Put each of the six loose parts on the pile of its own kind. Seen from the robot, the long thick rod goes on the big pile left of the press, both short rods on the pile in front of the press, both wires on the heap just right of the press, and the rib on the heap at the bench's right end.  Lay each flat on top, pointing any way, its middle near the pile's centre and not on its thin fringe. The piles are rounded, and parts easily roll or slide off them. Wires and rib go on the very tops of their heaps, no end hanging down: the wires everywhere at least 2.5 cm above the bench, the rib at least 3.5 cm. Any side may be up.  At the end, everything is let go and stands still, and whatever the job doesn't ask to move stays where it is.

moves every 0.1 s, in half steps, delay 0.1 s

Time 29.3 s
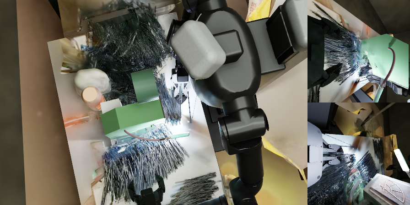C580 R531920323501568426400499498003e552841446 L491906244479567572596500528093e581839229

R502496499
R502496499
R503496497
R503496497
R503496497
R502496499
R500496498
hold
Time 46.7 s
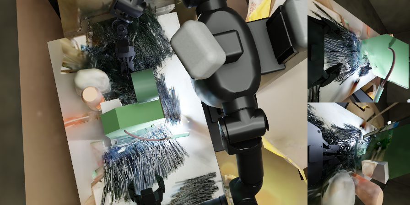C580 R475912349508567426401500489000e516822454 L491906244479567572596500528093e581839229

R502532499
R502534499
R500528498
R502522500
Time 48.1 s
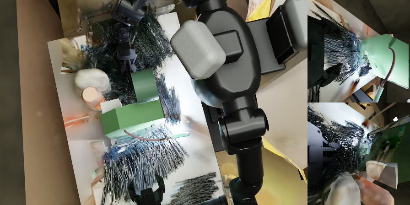C580 R476916349508567426400500490011e517822453 L491906244479567572596500528093e581839229

R498434551500500502540
R498432567500500502540
R506434569500500500540
R502462542500500500540
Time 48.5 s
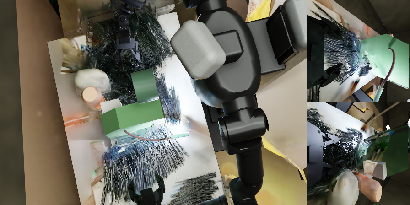C580 R477903361507567426400500490061e518812460 L491906244479567572596500528093e581839229

R501488513500498502530
R503496497500498500516
R500498500500500500506
R500496498
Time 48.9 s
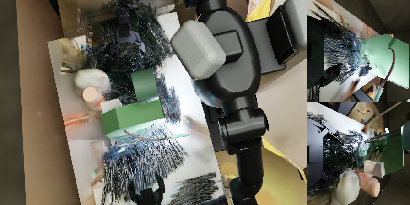C580 R477902363507567427401500490092e519807462 L491906244479567572596500528093e581839229

R499496498
hold
hold
hold
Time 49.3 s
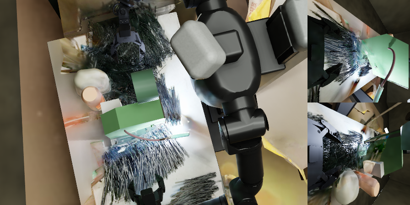C580 R477901363507567426401500490092e519807462 L491906244479567572596500528092e581839229

hold
hold
hold
hold
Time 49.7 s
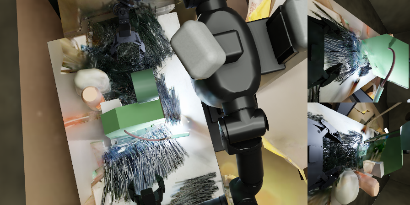C580 R477901363507567426401500490092e519807462 L491906244479567572596500528092e581839229

hold
hold
hold
hold
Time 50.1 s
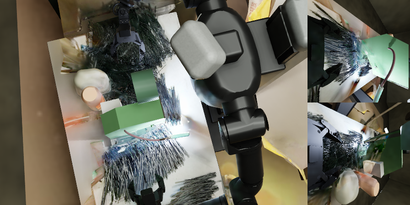C580 R477901362507567426401500490092e519807462 L491906244479567572596500528092e581839229

hold
hold
hold
hold
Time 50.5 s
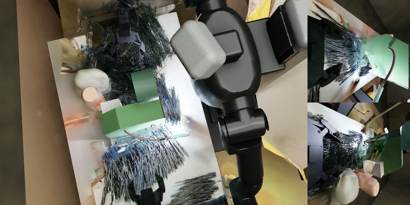C580 R477901362507567426401500490092e519807462 L491906244479567572596500528092e581839229

done
